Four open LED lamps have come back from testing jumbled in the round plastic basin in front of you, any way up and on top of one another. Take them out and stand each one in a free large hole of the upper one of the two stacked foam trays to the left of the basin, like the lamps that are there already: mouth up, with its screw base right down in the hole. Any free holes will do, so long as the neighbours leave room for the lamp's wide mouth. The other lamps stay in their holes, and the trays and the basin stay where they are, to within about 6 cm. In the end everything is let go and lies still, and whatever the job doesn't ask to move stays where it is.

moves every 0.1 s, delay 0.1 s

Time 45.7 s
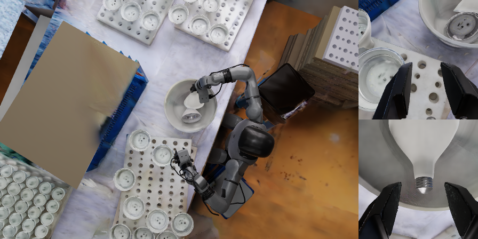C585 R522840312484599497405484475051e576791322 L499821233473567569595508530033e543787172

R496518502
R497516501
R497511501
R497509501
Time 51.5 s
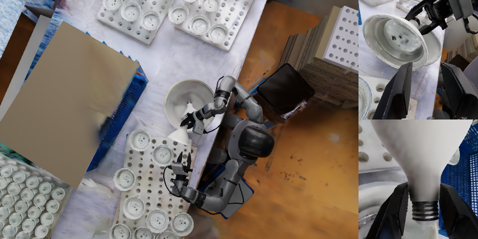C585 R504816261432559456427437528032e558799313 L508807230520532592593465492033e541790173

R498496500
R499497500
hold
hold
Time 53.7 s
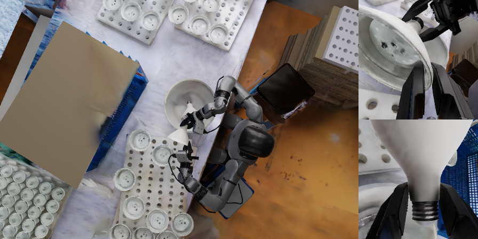C585 R504815261432558455428437529032e558799313 L511812244514534593594466498008e539792173

L501499500501500500493
L501499500500501500493
hold
hold
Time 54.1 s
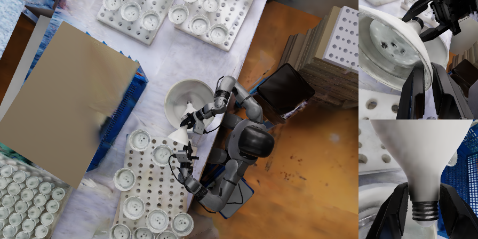C585 R504815261432558455428437529032e558799313 L511812244514534593594466498008e539792173

hold
hold
R500500500501500500519
R500500500501500500519
R500501500501500500516
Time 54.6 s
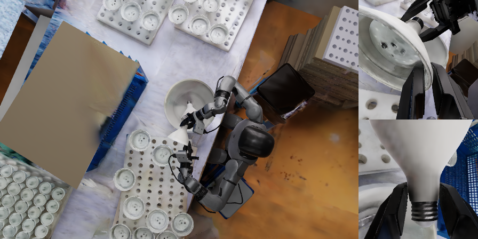C585 R503814261431557456429436529047e558799313 L512812244516533593594465496008e539792173

R501502499 L497500501
R501502499 L497500500
R501502499 L497500500
hold
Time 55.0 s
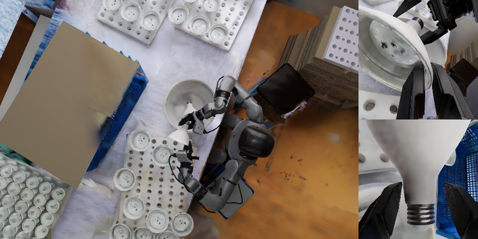C585 R504814261431558456429436528049e559798313 L512812244516533593594465497008e539792173

R511492505 L491499493499497506493
R522484513 L484498487498495510493
R528478516 L480497483497494513493
R525496520499496495500 L478495483497494514493
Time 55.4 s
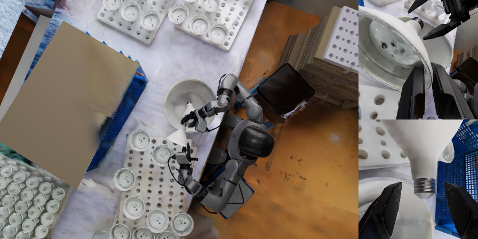C585 R509810265430558457429435528049e563797316 L508812241508537593597474502008e541791173

R520514523500493491500 L477495481497494515493
R514521524501493490500 L479496482497495514493
R508524520501491491500 L479496482497495514493
R506530520501491490500 L479496482496495515493
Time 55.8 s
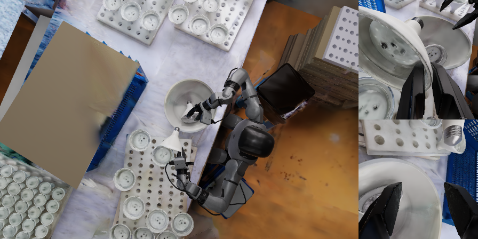C585 R515816273441565452420444522049e573796321 L500811235496541591599491508008e543789172

R504533521501491490500 L478496481496494515493
R504533520502491491500 L479497481495495514493
R503534522502492490500 L480497480495495514493
R504534522502492490500 L481498480494495513493
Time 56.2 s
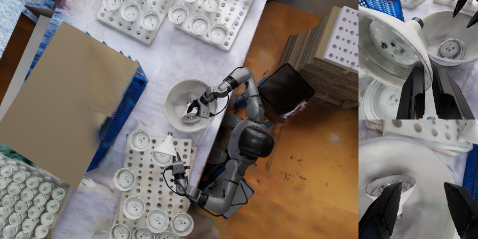C585 R516827280455573448412454512049e578799322 L493809229484543589599509514008e544787172

R503535523501492489500 L483498480493496513493
R504536522501492489500 L484497480492497513493
R504535522502492489500 L485498479491497513493
R505535523502493489500 L487498479490497512493
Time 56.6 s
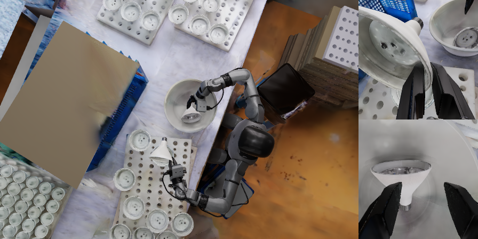C585 R516839288469579446406465503049e576803321 L488808223474547584595525516008e545786171

R505536523501492489500 L488498479489498512493
R505535523501493490500 L489498480489499511493
R504523516501495493500 L488497477488499513493
R503508510501499497500 L487496474486499516493
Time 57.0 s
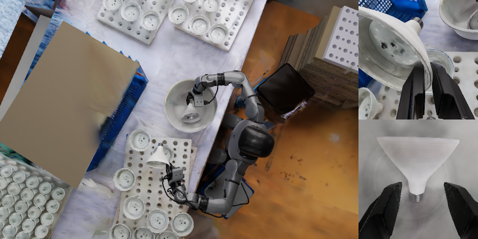C585 R517851295483583446403476494049e572807319 L484808216466553578591540512008e545786171

R501500503 L487496472483499516493
L488499471482500515493
L490500472481501513493
R501498499 L492499474480503513493
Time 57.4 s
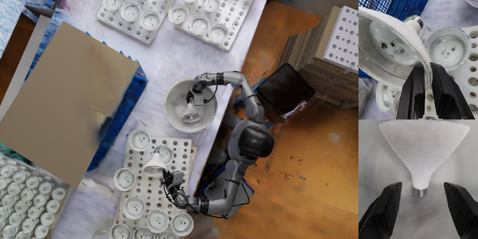C585 R517852296484583447403477493049e571808319 L480808207457561566582557501008e546785171

R500498499 L494501475479503511493
R500498498 L495502476479504509493
L496503477479504507493
L496504477479504507493
